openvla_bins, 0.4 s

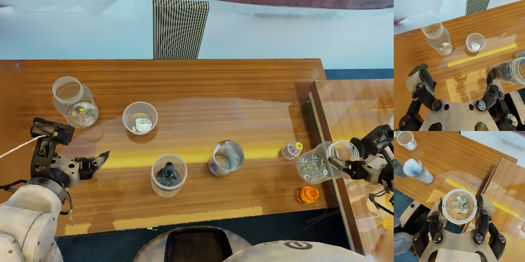R 382 54 725, -52 -39 76, 81 -49 31, 77. L -275 37 646, 5 -52 85, 97 22 7, 120. Camera 873, 14 -35 -93

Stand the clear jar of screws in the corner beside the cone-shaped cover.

134 135 154 126 128 135 113 128 128 128 128 128 128 255
